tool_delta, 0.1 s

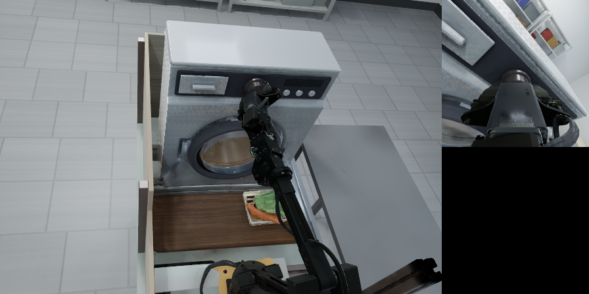R 174 499 554, 4 18 98, 67 -74 11, 43. Camera 927, 15 77 62, 98 -19 0

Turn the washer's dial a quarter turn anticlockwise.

R499499502495499482457
